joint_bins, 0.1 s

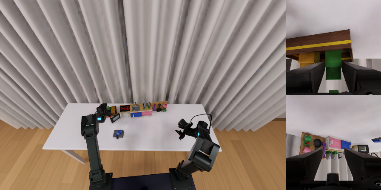R joints -38 87 44 -33 -46 -72, 296 -309 153, 57 49 -66, -66 76 0, 42. L joints 8 138 80 18 8 8, 581 313 45, 77 -3 -64, 5 100 1, 29. Camera -112 -5 1016, 68 -4 -73, -6 -100 0

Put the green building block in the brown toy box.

128 128 128 128 128 128 131 128 128 128 128 128 128 49
